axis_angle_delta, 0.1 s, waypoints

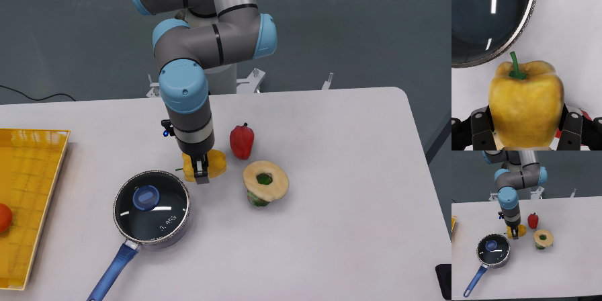R 485 259 102, 0 0 -100, -82 -57 0, 63. Camera 777 519 876, -40 -26 -88, -47 88 -5

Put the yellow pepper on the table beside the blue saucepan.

position: 0.0 0.0 -1.5; rotation: 0.21 -0.47 -0.86 0.1; gripper: 2.4
